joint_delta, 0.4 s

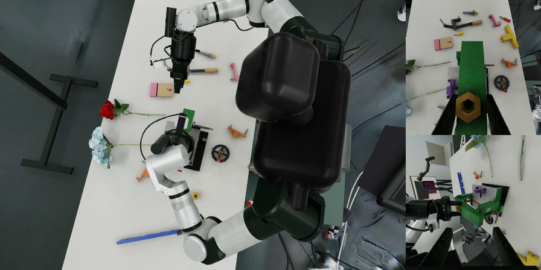R joints -47 -62 29 -90 -115 68 -77, 369 -141 298, -4 79 -61, 5 -61 -79, 69. L joints -50 42 -33 -109 68 79 124, 323 38 241, -1 -50 -86, -100 1 0, 46. Camera 198 234 1250, 5 -22 -97, -98 -22 0

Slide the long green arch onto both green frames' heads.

R500500500500500500500501 L493497501513502500506454
